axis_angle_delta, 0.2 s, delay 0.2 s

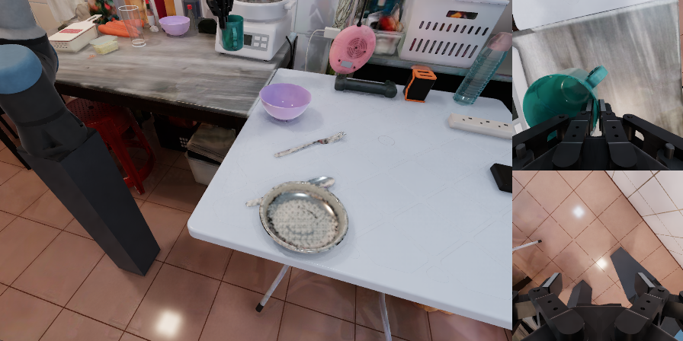R 324 -247 302, 0 -1 -100, -68 -74 1, 85. L 327 715 188, 2 4 -100, -20 -98 -4, 6. Camera 677 -130 439, -18 67 -72, 96 28 2

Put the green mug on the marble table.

right position: 0.0 0.0 0.0
left position: -10.3 5.3 -4.8; rotation: -0.05 0.05 1.00 11.4; gripper: 0.0
